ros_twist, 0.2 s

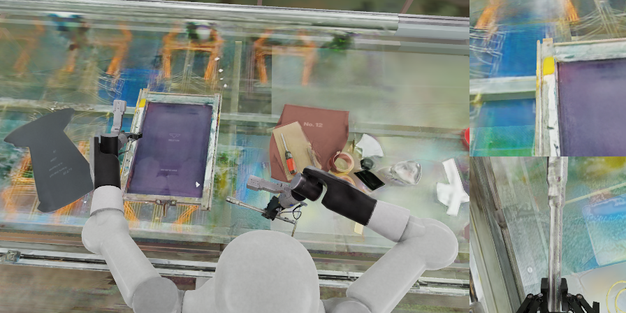R 337 -59 136, -7 39 -92, 94 -27 -19, 14. L 665 522 83, 65 5 -76, -1 -100 -7, 63. Camera 23 53 1254, 43 1 -90, 6 -100 1

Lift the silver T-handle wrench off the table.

right_twist: {linear: {x: -0.029, y: 0.065, z: 0.011}, angular: {x: -0.14, y: 0.02, z: 0.39}}
right_gripper: {position: 0.000}
left_twist: {linear: {x: 0.000, y: 0.000, z: 0.000}, angular: {x: 0.00, y: 0.00, z: 0.00}}
left_gripper: {position: 0.063}
